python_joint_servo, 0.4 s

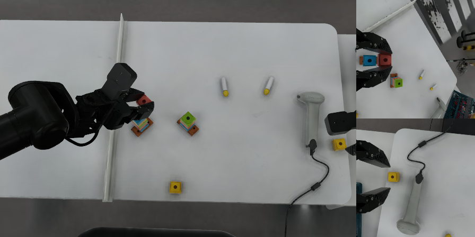R joints -65 -64 86 -67 5 -5 55, 417 -492 74, 1 1 -100, 99 16 1, 52. L joints -70 50 -83 -105 75 37 14, 488 73 156, 45 -46 -77, -70 -71 1, 31. Camera 116 -23 1155, 31 1 -95, 2 -100 0
right.servo_j([-1.129, -1.122, 1.495, -1.167, 0.095, -0.090, 0.952])
right.gripper.move(0.052)
left.servo_j([-1.215, 0.880, -1.443, -1.838, 1.305, 0.647, 0.253])
left.gripper.move(0.031)

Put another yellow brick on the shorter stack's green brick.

right.servo_j([-1.125, -1.110, 1.494, -1.143, 0.083, -0.068, 0.959])
left.gripper.move(0.018)
